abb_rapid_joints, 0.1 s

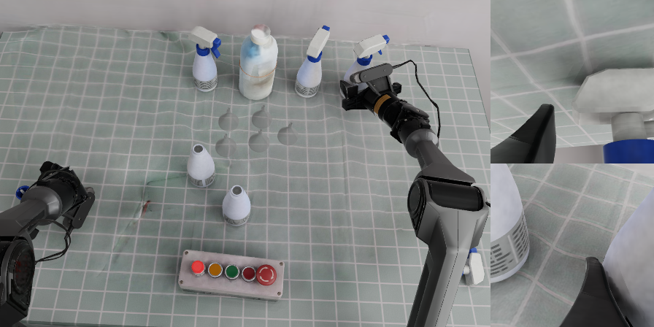R joints -8 137 -100 -78 -26 63, 627 -267 42, 83 34 -45, 37 -93 -1, 55. L joints 0 99 -44 61 42 60, 301 412 38, 18 60 -78, -96 29 1, 96. Camera -2 3 861, 44 -2 -90, 2 -100 3
T_ROB_R: MoveAbsJ [-8.0,137.3,-99.5,-78.5,-26.3,63.2], vmax, fine, tool0;
T_ROB_R: g_MoveTo 55.4;
T_ROB_L: MoveAbsJ [-0.4,99.2,-44.3,61.1,42.0,59.9], vmax, fine, tool0;
T_ROB_L: g_MoveTo 96.3;

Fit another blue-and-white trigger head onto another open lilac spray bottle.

T_ROB_R: g_MoveTo 44.7;
T_ROB_L: MoveAbsJ [1.0,100.8,-44.2,63.6,39.5,57.6], vmax, fine, tool0;
T_ROB_L: g_MoveTo 97.2;
